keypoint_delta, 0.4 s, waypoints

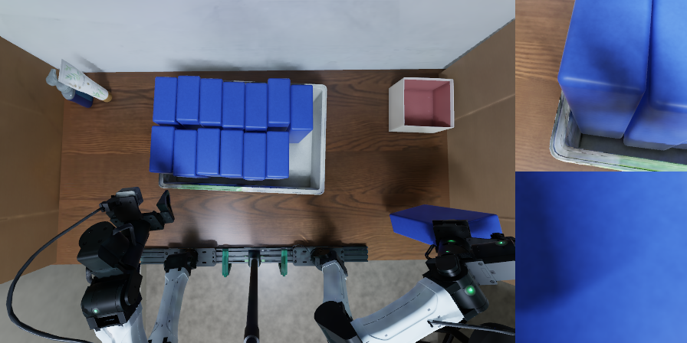R 544 581 -141, 68 71 18, 23 2 -97, 68. L -293 568 -37, -8 68 73, 99 1 11, 93. Camera 867, 0 100 6, 100 0 0

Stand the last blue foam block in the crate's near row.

R443451508477481535506491572 L500500500504500500496500500
